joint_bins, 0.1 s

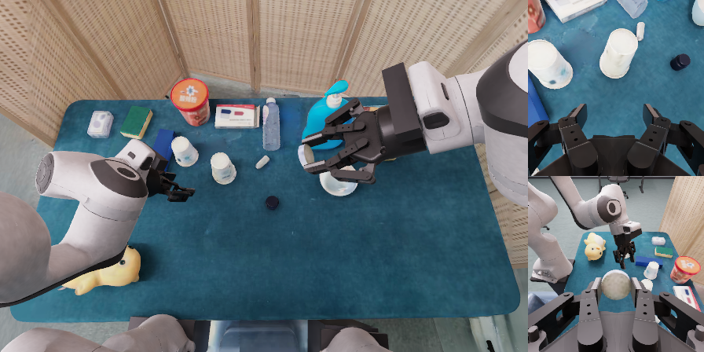R joints 20 -34 -19 -143 46 103 -150, 360 -80 434, -7 82 -57, 100 8 0, 37. L joints -15 -10 17 -162 -64 156 49, 397 229 131, 28 -41 -87, -57 -80 19, 72. Camera 153 -11 849, 37 2 -93, 6 -100 0

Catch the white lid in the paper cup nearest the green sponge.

130 128 127 128 127 129 129 80 136 127 127 129 146 128 109 215
